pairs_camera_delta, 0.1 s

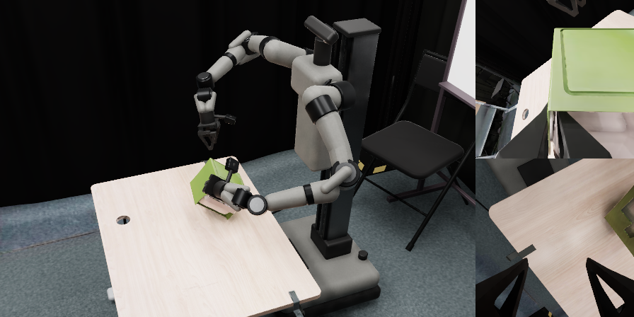R -101 -57 2059, 15 94 32, -12 34 -93, 78. L -101 88 1801, -50 -14 85, 75 43 51, 7. Camera 1245, 0 -83 -56

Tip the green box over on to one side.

R: position x=-6 y=+9 z=-6 rotation rx=-3.5 ry=+7.0 rz=+1.3 grip=-5 | L: position x=-4 y=-5 z=-10 rotation rx=-2.2 ry=-8.1 rz=+4.8 grip=-7
